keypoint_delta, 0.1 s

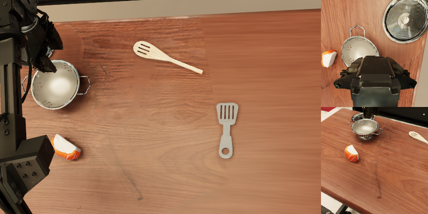R -339 655 266, -2 97 -25, 8 25 97, 42. Camera 724, -20 95 23, 98 20 0

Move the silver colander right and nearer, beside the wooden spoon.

R503513501498500498499501507
